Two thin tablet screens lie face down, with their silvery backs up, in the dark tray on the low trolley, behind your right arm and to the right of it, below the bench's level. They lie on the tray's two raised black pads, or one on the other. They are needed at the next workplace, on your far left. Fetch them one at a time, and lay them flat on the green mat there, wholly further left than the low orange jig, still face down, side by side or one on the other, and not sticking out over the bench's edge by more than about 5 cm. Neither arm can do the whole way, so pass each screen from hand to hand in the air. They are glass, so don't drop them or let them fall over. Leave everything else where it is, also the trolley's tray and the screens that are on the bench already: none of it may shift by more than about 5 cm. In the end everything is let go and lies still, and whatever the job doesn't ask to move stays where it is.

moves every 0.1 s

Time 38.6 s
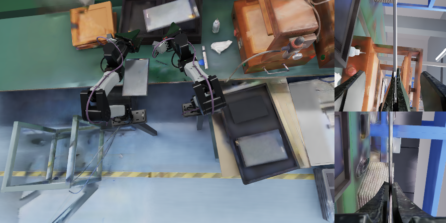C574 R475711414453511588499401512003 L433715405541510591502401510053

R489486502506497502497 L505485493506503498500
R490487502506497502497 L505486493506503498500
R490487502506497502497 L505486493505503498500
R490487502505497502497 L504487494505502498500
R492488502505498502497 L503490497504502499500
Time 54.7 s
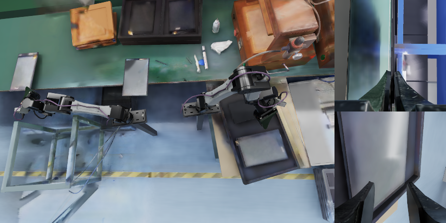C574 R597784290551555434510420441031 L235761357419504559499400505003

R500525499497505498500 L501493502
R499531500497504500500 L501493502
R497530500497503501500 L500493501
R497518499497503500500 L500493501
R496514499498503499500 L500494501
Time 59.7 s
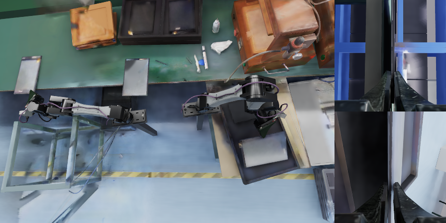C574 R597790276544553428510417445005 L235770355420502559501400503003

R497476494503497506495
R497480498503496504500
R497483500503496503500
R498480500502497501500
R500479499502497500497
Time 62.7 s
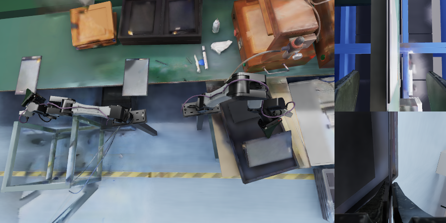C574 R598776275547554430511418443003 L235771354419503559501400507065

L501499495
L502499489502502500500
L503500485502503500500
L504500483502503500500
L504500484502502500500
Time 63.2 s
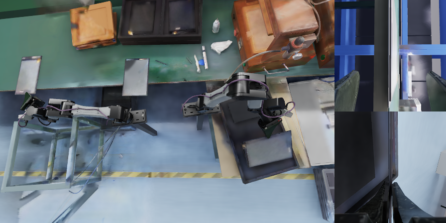C574 R598776275547554430511418443003 L235771347419503558501400507065

L504500488502502500500
L505500493502503500500
L505498496502503500500
L504498497502503500500
L504498496
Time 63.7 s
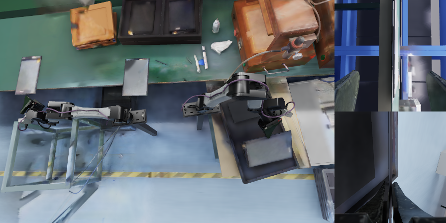C574 R598776275547554430511418443003 L235771342419503558500400506065

L503497495502501500500
L502497495
L503497498
L503496502
L503496504502502501500
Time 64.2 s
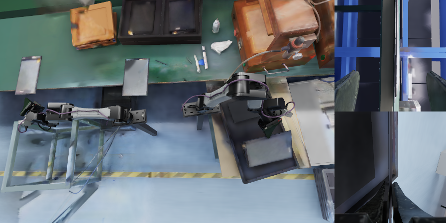C574 R598776275547554430511418443003 L235772339418504557500400506065

L503495505502502501500
L503495505502502501500
L503495505502502501500
L503496504502502501500
L502496504
L501497503
L501499503
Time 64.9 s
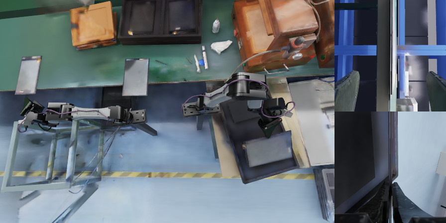C574 R598776275547554430511418443003 L235771340419502558501400505065

L500500502
L500500502
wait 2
R495495500500499504497 L506497505500504500500
R490489500500498507497 L512492510500507500500
R488475501499497507497 L519487515500510500500
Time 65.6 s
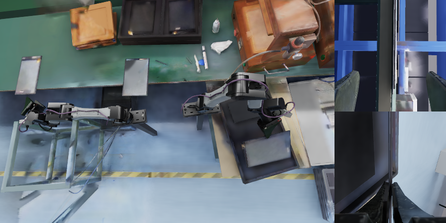C574 R597775275545556430513419443003 L238772341421503561499400504065

R488460501498496505497 L522477517500511501500
R490457502498495504497 L521468518500511503500
R489457504498494504497 L522465521500511504500
R486461506497494505497 L523468522500512504500
R485462508497493505497 L526475523500512502500
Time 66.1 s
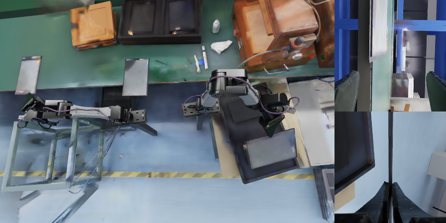C574 R594757275548552430513416447003 L246765347429503571499400504065

R488473508498494505497 L520482518500509501500
R489472510497493504497 L521484517500509501500
R489470514497492504497 L521483517499509501500
R488462516496491503497 L525481519499510501500
R491468513496493502497 L519482517499508502500
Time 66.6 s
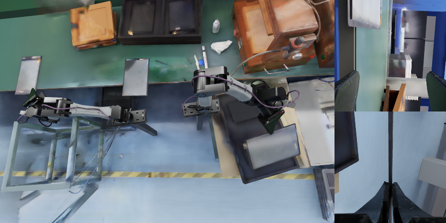C574 R591743278553550431515415450003 L254761352437504578498400504065

R491468514496492502497 L520482518500509502500
R490468516495492503497 L522484518499509502500
R489460518494491501497 L527486519499510500500
R492463514495493500497 L521486516499508501500
R492461514494493499497 L521485517499509502500
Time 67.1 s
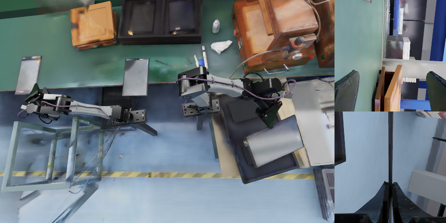C574 R587732283560547435519413455003 L263757358446504584497400503065

R492459515493492499497 L522486517499509502500
R492451520493491497497 L527487519499510501500
R495455515494493496497 L522489516499508502500
R494454515494493496497 L522488516499508502500
R491455516493492497497 L523488516499509502500
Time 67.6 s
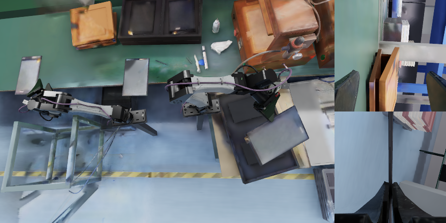C574 R584720289567542439521410462003 L271754363454505589496400503065

R488451521493490497497 L527488518499510502500
R490456516494492496497 L522488516499508503500
R489456516494492495497 L523489516499508503496
R487458517493491496497 L524490516499509502500
R485453522493488496497 L527490517499509502500
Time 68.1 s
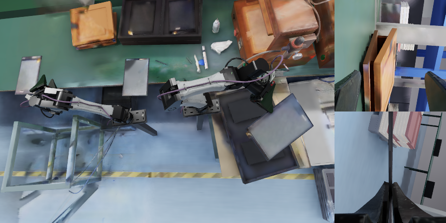C574 R581707298577535446522407470003 L280751369463505593496400503062

R488457516495491495497 L522491515499508502500
R487456515495490494497 L523490516499508502500
R485458517495489495497 L525490516499509503500
R483455522494486495497 L529490517499510502500
R486461516496490495497 L522492514499508502500
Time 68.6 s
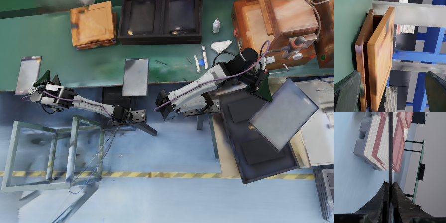C574 R576694306587528459520405477003 L289748375473505596496400504062

R485461515496489494497 L524492515499508502500
R484463516496488494497 L527492516499509502500
R483461520496485494497 L530492516499510501500
R481456521498483492497 L534490520499511502500
R480455522498482492497 L537489521499512502500
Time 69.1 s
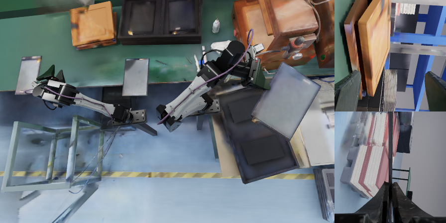C574 R571682315595520476516403483003 L299744381484504599497400504062

R484463517498485494497 L532492517499510501500
R485466518498483494497 L534492517499511501500
R484467519498482494497 L536493518499511500500
R487473519498483496497 L530495514499510499500
R486472521499482495497 L533494516499511499495
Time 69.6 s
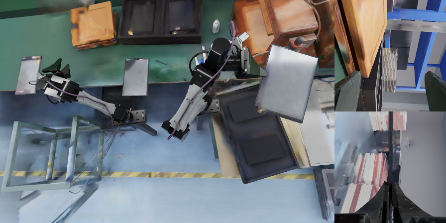C574 R565671325599513499513402487003 L312740388498504600498400504061

R486473521500482495497 L535493517499511499495
R488477519500483496497 L531496514498509499500
R487477521501482496497 L535494516498510498500
R486477523501481495497 L536494516498511498500
R487480523501482496497 L531498512498509497500
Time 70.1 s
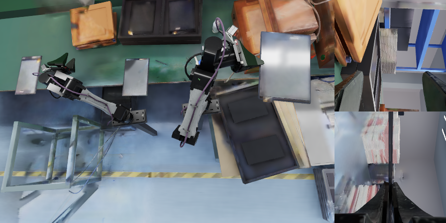C574 R561666335597509521511401491003 L324736394510503599500400503057

R486481525501481496497 L534497513498510497500
R485479527503480496497 L537497513498511497500
R487480524503482496497 L531497511498509497500
R485481528504481496497 L534495513498510497500
R482481534505478496497 L537495513497510496500
